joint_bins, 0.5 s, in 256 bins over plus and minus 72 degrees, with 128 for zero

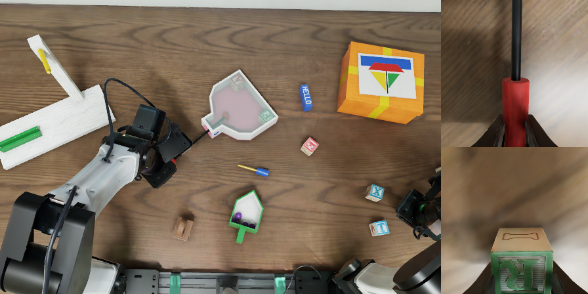R joints -50 86 36 -31 -4 -12, 166 -433 16, 15 -8 -99, -61 -79 -3, 30. L joints -16 91 45 -34 6 31, 269 158 31, 15 -14 -98, -73 -69 -1, 16. Camera 27 30 892, 33 -1 -95, 1 -100 2

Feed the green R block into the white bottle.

128 128 128 128 128 128 0 128 128 128 128 128 128 0
